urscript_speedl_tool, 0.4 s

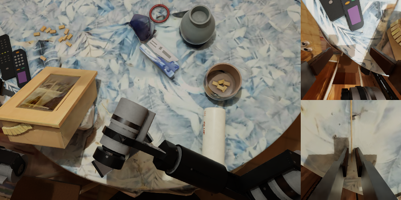R -122 722 -2, -4 100 6, 82 -1 58, 12. L -504 648 152, 1 100 -2, 100 -1 -6, 74. Camera 743, -9 98 19, 100 9 0

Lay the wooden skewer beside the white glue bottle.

speedl(in_tool([0.002, 0.002, 0.013, 0.00, 0.00, 0.00]), a=5) # right
rq_move(244) # right
speedl(in_tool([0.000, 0.000, 0.000, 0.00, 0.00, 0.00]), a=5) # left
rq_move(0) # left
